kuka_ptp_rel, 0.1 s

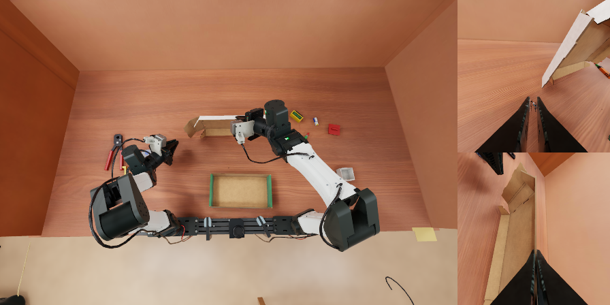R joints 23 87 58 -4 -24 -74, 381 -14 202, 55 67 -50, 67 1 75, 2. L joints 24 94 22 36 56 19, 336 250 75, 76 -56 -33, -52 -83 21, 10. Camera 39 25 878, 30 0 -95, -1 -100 0

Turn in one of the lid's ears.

R: PTP_REL {A1 0.05, A2 0.03, A3 0.07, A4 -0.01, A5 0.01, A6 0.03}
R: GRIP(0.0)
L: PTP_REL {A1 0.02, A2 -0.16, A3 -0.08, A4 -0.12, A5 0.03, A6 0.04}
L: GRIP(10.6)
